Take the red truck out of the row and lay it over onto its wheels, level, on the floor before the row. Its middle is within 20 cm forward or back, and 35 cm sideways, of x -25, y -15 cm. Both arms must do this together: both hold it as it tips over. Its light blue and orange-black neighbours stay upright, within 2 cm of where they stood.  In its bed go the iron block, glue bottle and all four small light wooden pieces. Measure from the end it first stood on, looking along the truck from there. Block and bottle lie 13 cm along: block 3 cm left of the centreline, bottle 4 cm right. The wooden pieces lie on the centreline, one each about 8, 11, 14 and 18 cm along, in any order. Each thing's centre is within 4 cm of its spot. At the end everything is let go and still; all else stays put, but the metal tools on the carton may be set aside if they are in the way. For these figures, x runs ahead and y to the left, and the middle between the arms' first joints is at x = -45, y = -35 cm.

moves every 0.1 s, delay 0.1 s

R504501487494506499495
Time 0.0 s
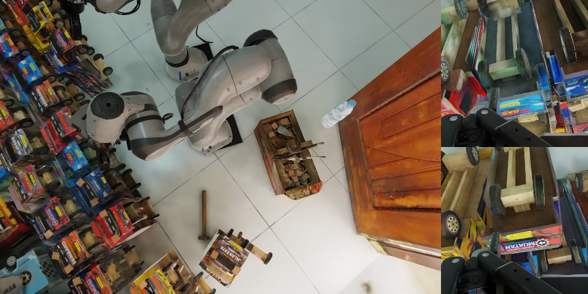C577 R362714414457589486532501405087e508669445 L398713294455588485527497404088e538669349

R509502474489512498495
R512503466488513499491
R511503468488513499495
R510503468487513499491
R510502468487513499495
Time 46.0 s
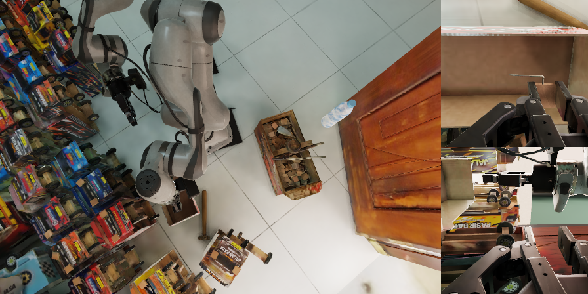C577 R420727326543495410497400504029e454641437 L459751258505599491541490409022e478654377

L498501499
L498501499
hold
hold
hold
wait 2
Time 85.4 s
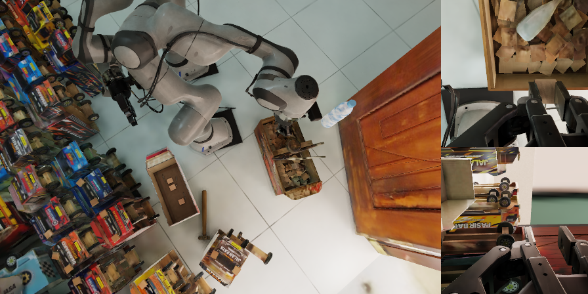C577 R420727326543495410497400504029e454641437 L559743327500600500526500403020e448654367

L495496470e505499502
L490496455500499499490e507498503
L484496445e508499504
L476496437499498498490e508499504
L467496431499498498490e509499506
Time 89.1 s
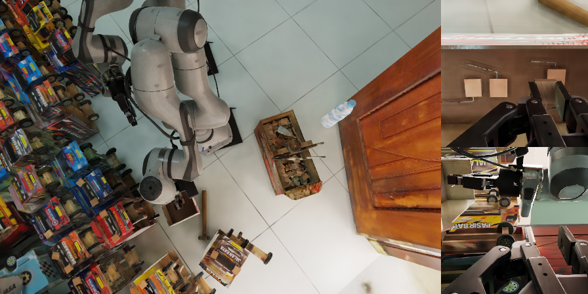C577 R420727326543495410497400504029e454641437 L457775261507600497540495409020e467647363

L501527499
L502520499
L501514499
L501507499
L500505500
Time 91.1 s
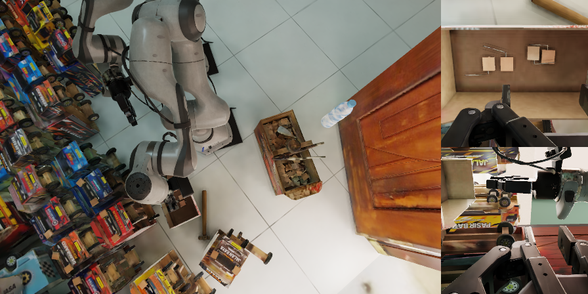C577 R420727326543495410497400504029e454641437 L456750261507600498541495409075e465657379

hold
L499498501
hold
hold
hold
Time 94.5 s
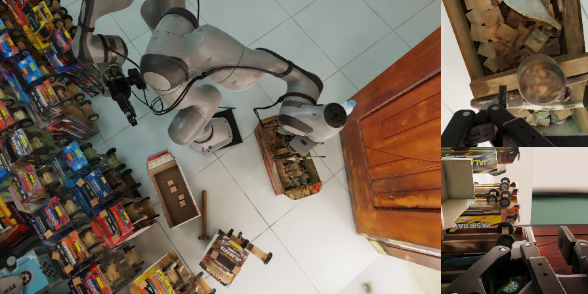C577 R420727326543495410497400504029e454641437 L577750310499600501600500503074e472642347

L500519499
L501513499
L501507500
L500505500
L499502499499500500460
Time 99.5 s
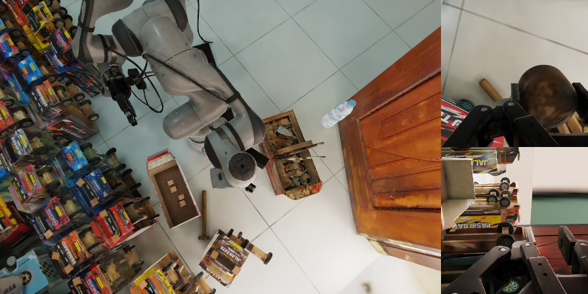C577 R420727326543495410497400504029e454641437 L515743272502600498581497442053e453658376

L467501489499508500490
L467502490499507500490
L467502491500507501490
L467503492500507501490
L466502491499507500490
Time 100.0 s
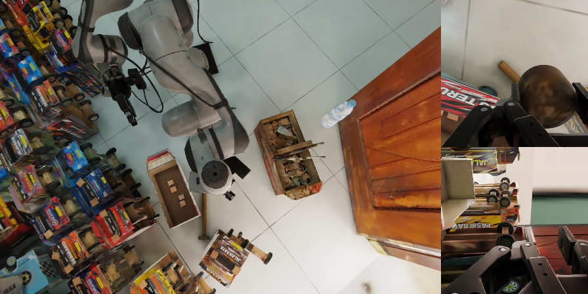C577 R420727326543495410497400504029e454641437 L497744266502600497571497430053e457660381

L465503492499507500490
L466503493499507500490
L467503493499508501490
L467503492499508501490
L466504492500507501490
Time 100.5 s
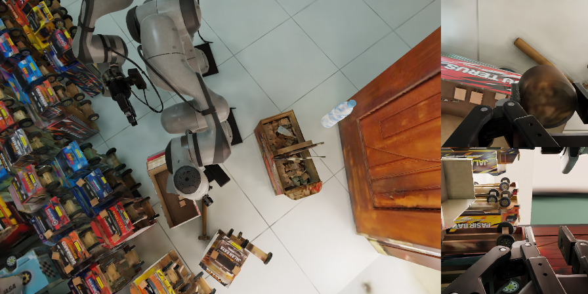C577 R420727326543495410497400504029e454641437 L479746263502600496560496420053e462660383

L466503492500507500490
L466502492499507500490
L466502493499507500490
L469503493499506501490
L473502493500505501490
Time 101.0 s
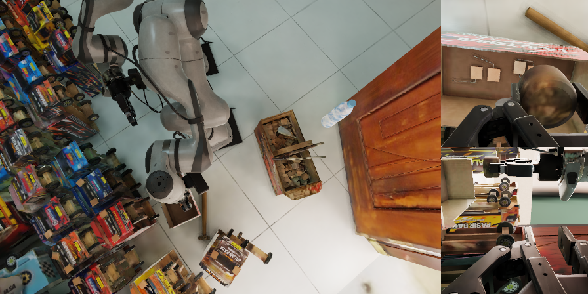C577 R420727326543495410497400504029e454641437 L462747260503600496549495413053e467657381

L479501494500504501490
L488500497
L491500498499502500490
L491501498499503500490
L488501497
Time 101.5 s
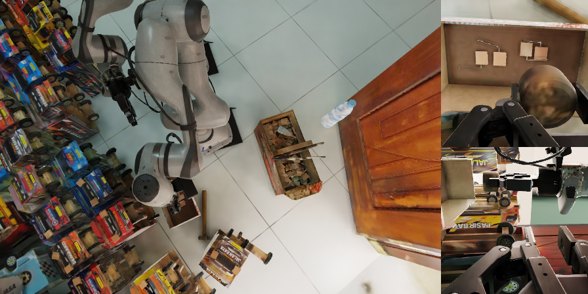C577 R420727326543495410497400504029e454641437 L456748258503600495544495410053e468655378

L490501497500501501490
L492500497
L492500498500502501490
L491500498
L492501498500502501490e497499498
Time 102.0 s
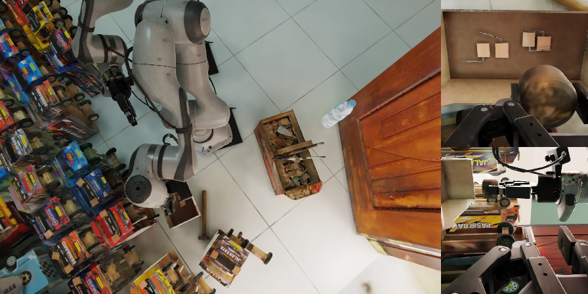C577 R420727326543495410497400504029e454641437 L451748257503600495541495409053e468654376

L495500498e496500500
hold
hold
hold
hold
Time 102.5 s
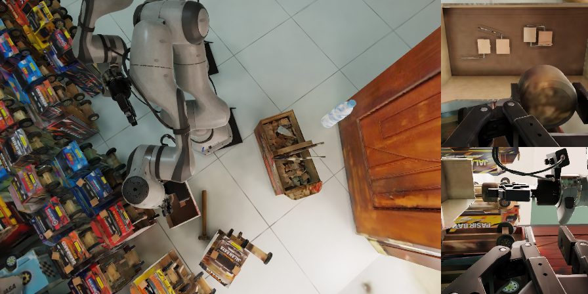C577 R420727326543495410497400504029e454641437 L450748257502600495540495408053e467653374

L499512499
L497524497
L496534496
L496532496
L498529497
L498530497
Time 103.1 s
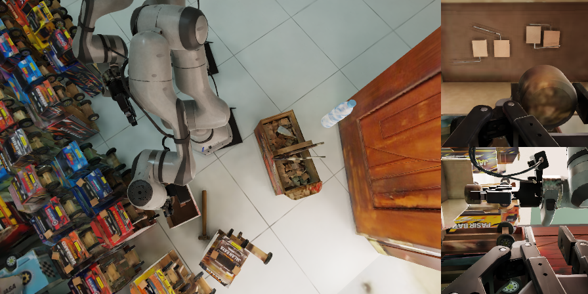C577 R420727326543495410497400504029e454641437 L449762256502600496540495408053e467649366

L498531497
L498531497
L498528497
L498527497
L499521497
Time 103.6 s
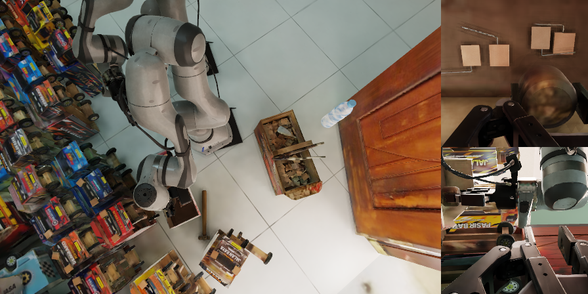C577 R420727326543495410497400504029e454641437 L448777255502600496540495408053e466644353

L500515498
L500508499
L500506500
L501504500499500499514
L501502500499500500510
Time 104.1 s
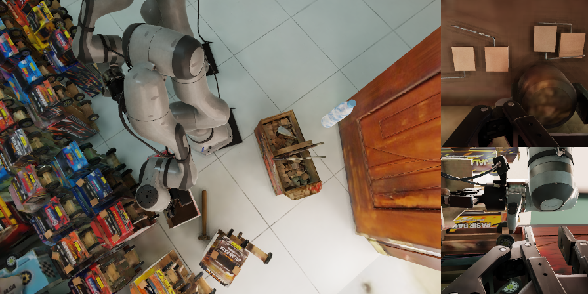C577 R420727326543495410497400504029e454641437 L448782254501600495540495408053e466643346

L501501501500500500510
L501501502500500500505
L500496503
L500490503
L500473504
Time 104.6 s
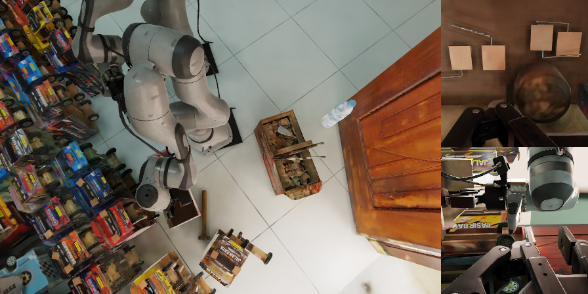C577 R420727326543495410497400504029e454641437 L448779253502600494540494409064e466644351

L500460504e497514547
L499449506501500500481e497518552
L499449506501500500481
L500449505501500500483
L501449504501500499493
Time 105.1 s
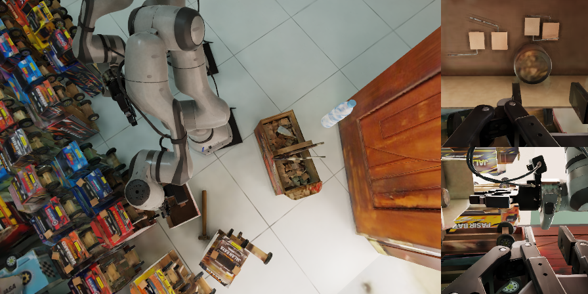C577 R420727326543495410497400504029e454641437 L447754255501600494540494409044e465651369

L501470504
L501493503
L502508500
L501504499
hold
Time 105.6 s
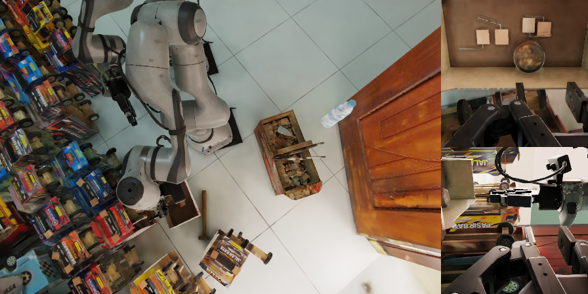C577 R420727326543495410497400504029e454641437 L447747255502600494540494409044e466653374

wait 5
L506499497500497501500e499499497
L524497489500489501500e496497493
L552494479499479502500e492494487
L579492475498470503500e490491481
L601491481498463503500e491491478
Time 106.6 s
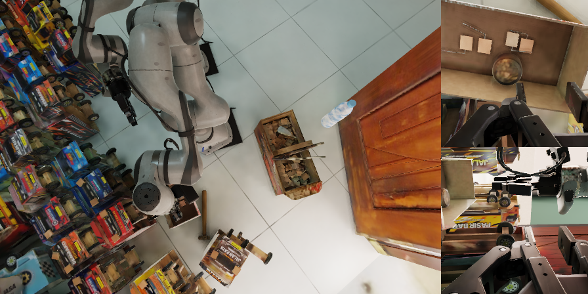C577 R420727326543495410497400504029e454641437 L467745249501600493566494425044e463651370

L620492496498457503500e492490476
L633495515498452503500e494490475
L638499540498449502500e496491476
L633504565499448502500e499492478
L621507588500448502500e500493481
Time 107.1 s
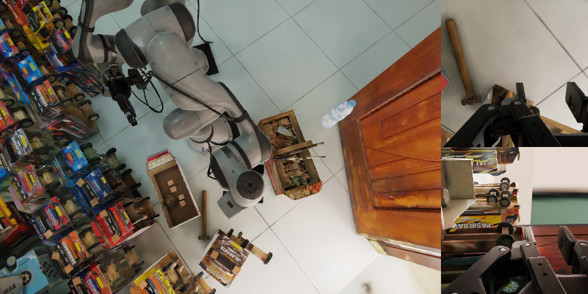C577 R420727326543495410497400504029e454641437 L535744263503600491600498508044e459647359

L602511606500450502500e501495484
L577512613500454501500e500497489
L552513609500460501500e499498493
L532512595501467501500e499499494
L518510572501475501500e501498495
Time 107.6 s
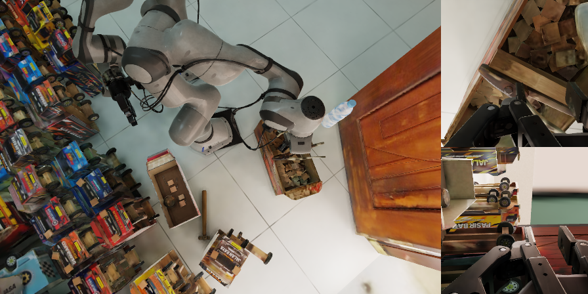C577 R420727326543495410497400504029e454641437 L571749314506600494566501575044e459646353

L508506542501486500500e500499497
L502502515501496500500e500500499
hold
hold
hold
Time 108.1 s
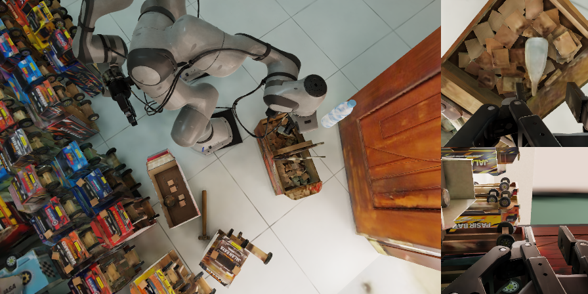C577 R420727326543495410497400504029e454641437 L574752329506600497552500586044e459645352

hold
L502513501
L503527501
L504537500
L503535498
L503528498
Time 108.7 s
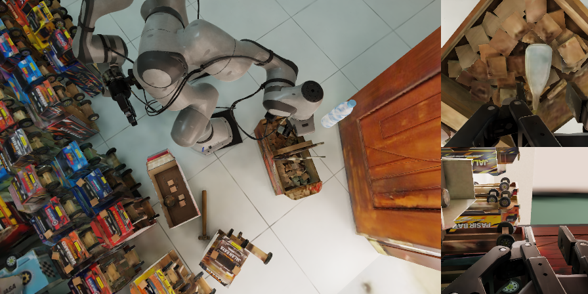C577 R420727326543495410497400504029e454641437 L575764329505600497552500586044e467643349

L502525498
L502518498
L501513498
L501507499
L501505499
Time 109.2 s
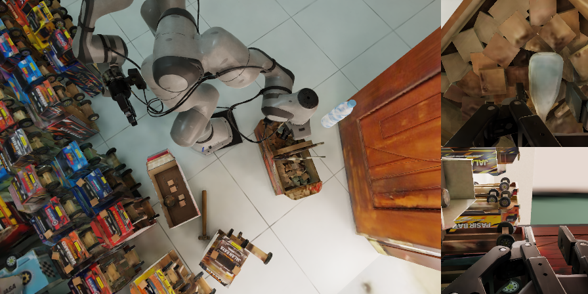C577 R420727326543495410497400504029e454641437 L575773329506600497552499586044e474642346

L501502499499500500460
L500501499499500500460
L500500499499500500460
L500500499499500500469
L500501499499500500476
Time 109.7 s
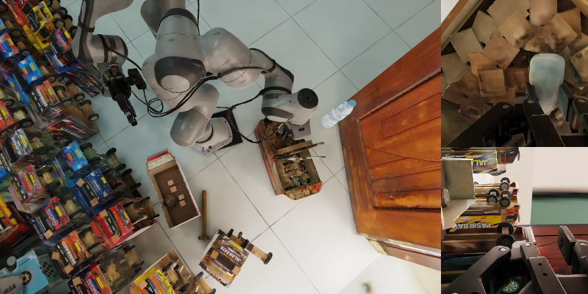C577 R420727326543495410497400504029e454641437 L575773329506600497552500586024e475642346

L500500499500500500476
L499496499500500500476
L499491500
L498471501
L497455503
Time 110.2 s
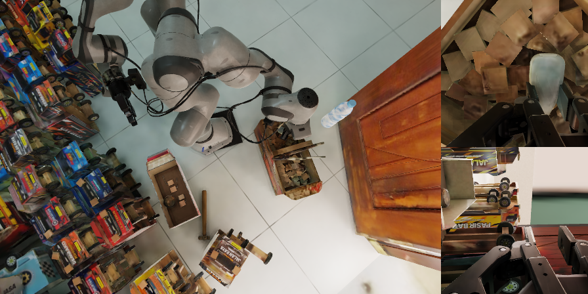C577 R420727326543495410497400504029e454641437 L575771328506600496552501586024e473642347

L496447505
L496451505
L498473503
L499491502
L500503502
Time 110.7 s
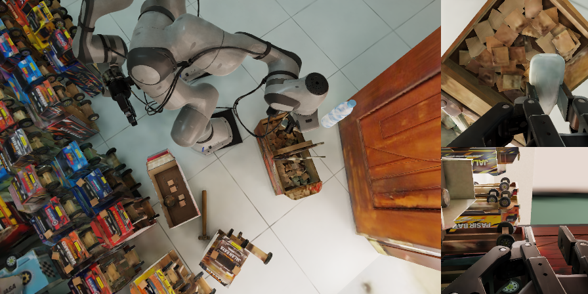C577 R420727326543495410497400504029e454641437 L574751329505600496552501586024e459645352

hold
L501498502
L500498502
hold
hold
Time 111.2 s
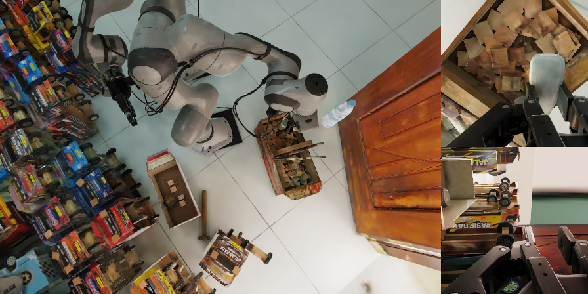C577 R420727326543495410497400504029e454641437 L574751330506600496552501586024e459645352

hold
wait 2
L499499493500502500490e500500500
L496497474500510500490e500500502
L489495447500520500490e501501504
L479493424500529500490e502501507
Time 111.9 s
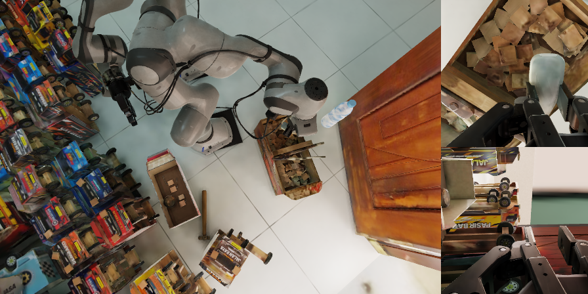C577 R420727326543495410497400504029e454641437 L572750319505600496565499576024e459646353

L464491409501536500490e502502508
L446490402501542500490e502503511
L427491401502548500490e502503513
L409493410502551500490e503504515
L394495423503552499490e504505517
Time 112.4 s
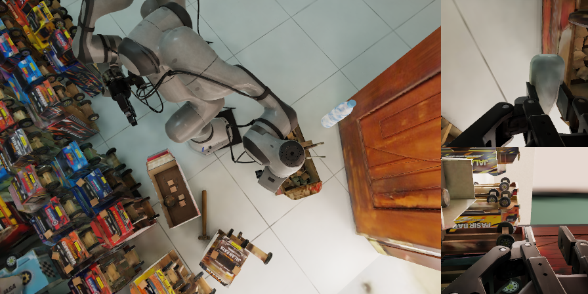C577 R420727326543495410497400504029e454641437 L540746270504600497600496502024e461647359

L384498442503553499490e505507520
L381501463504553499490e508507521
L384503484504550499490e510507522
L392505501504547498490e512508522
L404507514504543497490e513509521
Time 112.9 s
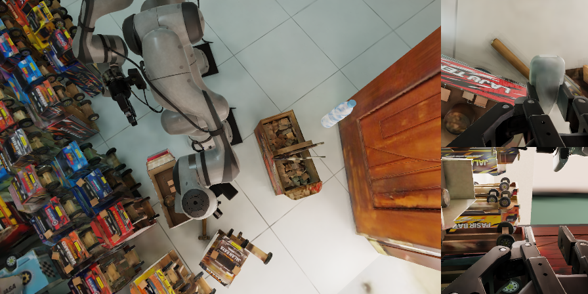C577 R420727326543495410497400504029e454641437 L480746254507600501556497418024e465650369

L421508521504537497490e513507517
L439507523503529498490e512506513
L458505520503521499490e510505511
L477503513502512500490e506503506
L491501504501504500490e502501502
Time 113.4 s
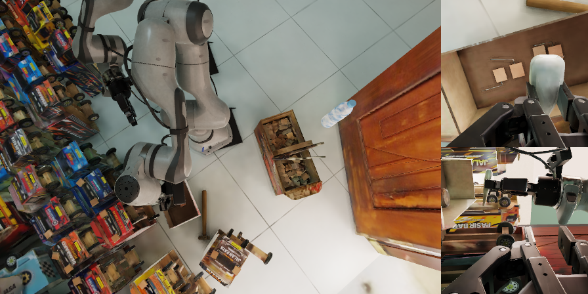C577 R420727326543495410497400504029e454641437 L451749264513599502511500401024e471653376

L498499500
L498499500
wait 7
L501512500
L503525501500500501490
L505534500
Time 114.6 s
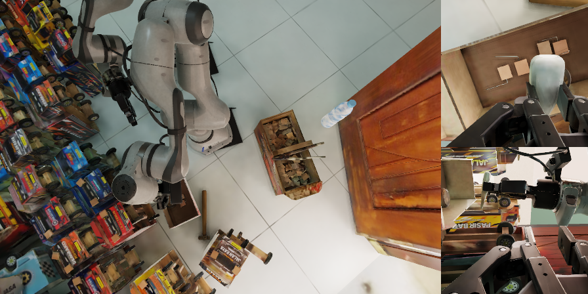C577 R420727326543495410497400504029e454641437 L451754264512599502511501401024e471653374

L505532500
L504529500
L504529500
L506530500
L506530500
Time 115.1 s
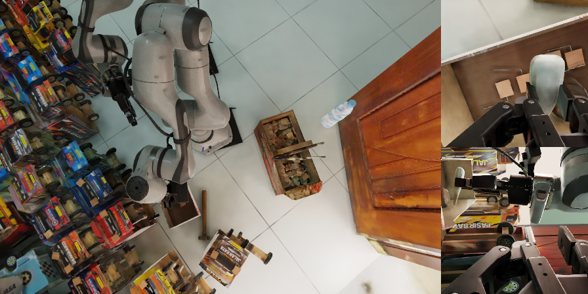C577 R420727326543495410497400504029e454641437 L454769265512599502511501401024e470649367

L505529499
L504528499
L503521499
L503515500
L502508500
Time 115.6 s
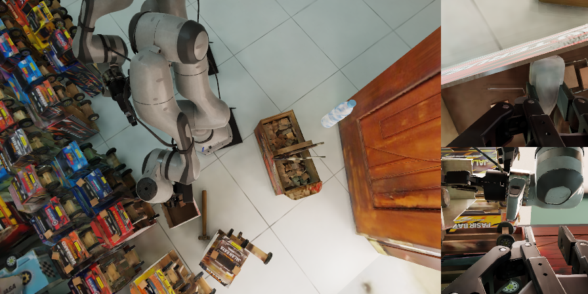C577 R420727326543495410497400504029e454641437 L456781265511599502511501401024e468645357

L502506500
L501503499499501500515
L501502499499501500515
L501501500499500500515
L501500500500500500509
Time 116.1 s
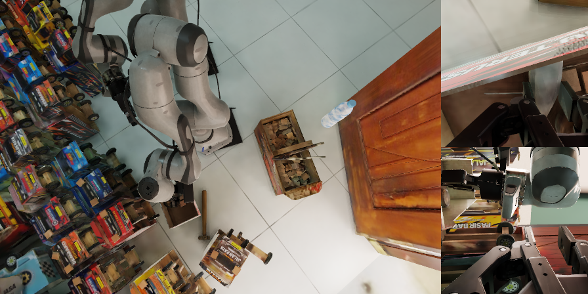C577 R420727326543495410497400504029e454641437 L456783265511599501510500401039e468645356

L500494500
L499488500e496506516
L496471500e498512534
L495459500
L494449500
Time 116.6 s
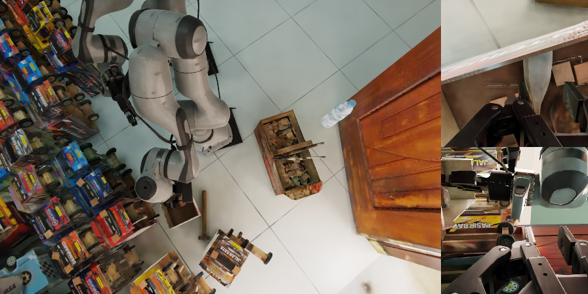C577 R420727326543495410497400504029e454641437 L455772265511599501510500401040e467648365

L494448501
L495447501
L495447501
L497469501
L500492500
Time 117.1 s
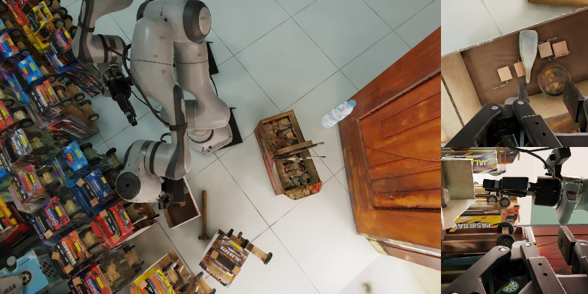C577 R420727326543495410497400504029e454641437 L452747265511599501510500400040e469655378

L502506499
L501502499
hold
hold
hold
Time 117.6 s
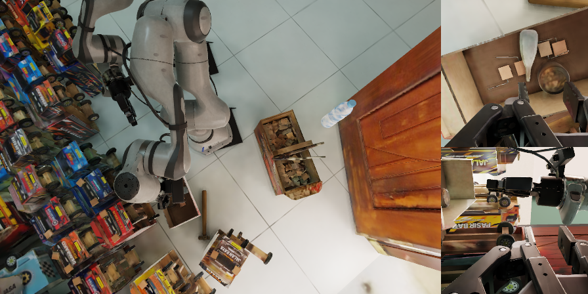C577 R420727326543495410497400504029e454641437 L452748265511599501510500400040e469655379

hold
hold
hold
hold
hold
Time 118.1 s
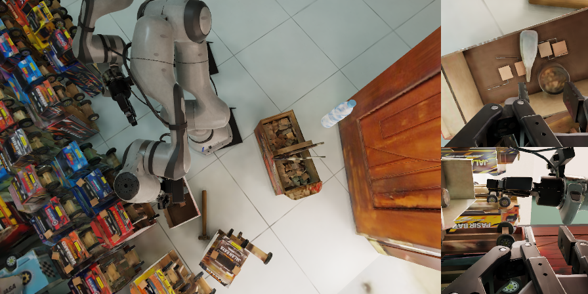C577 R420727326543495410497400504029e454641437 L452748265511599501510500400040e469655379

hold
hold
hold
hold
hold
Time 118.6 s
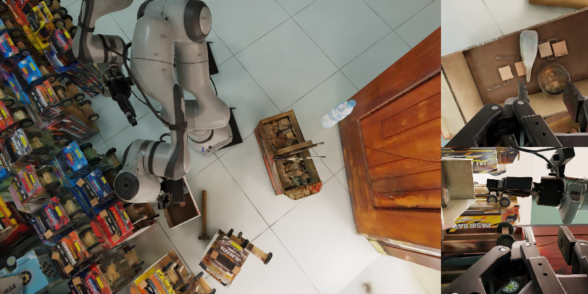C577 R420727326543495410497400504029e454641437 L452748265511599501510500400040e469655379

done
